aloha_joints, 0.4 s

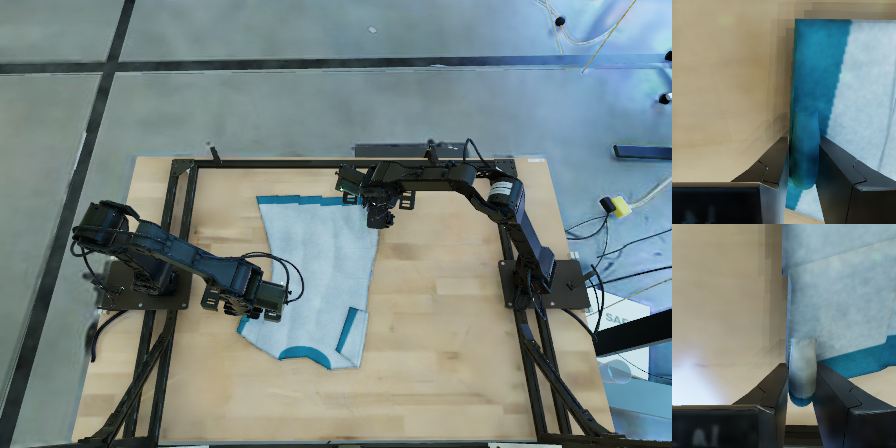R joints -23 128 92 -49 26 -109, 251 -95 26, 42 -12 -90, 14 99 -6, 12. L joints -13 91 44 -46 5 -93, -71 249 21, -8 8 -99, -17 -98 -7, 12. Camera -298 38 1049, 41 -1 -91, -1 -100 1
[-0.224, 1.582, 0.761, -0.804, 0.087, -1.629, 0.15, -0.404, 2.234, 1.605, -0.851, 0.450, -1.896, 0.15]

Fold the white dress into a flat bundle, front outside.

[-0.179, 1.658, 0.919, -0.985, 0.136, -1.591, 0.00, -0.343, 2.291, 1.735, -0.999, 0.590, -1.874, 0.00]
